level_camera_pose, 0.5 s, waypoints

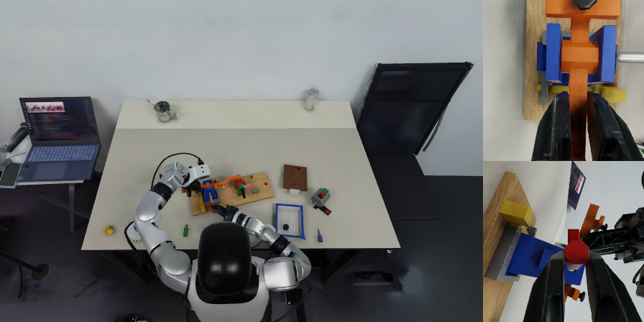R -78 966 460, -85 18 50, -25 -96 -8, 14. L -139 962 541, 40 91 12, 26 1 -96, 12. Camera 1068, 2 82 57, 100 -2 0
R480741365415518550475404492014 L465741385540591512526501404012

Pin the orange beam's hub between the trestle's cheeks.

R480741366415518550475404492000 L465741385540591512527501404000
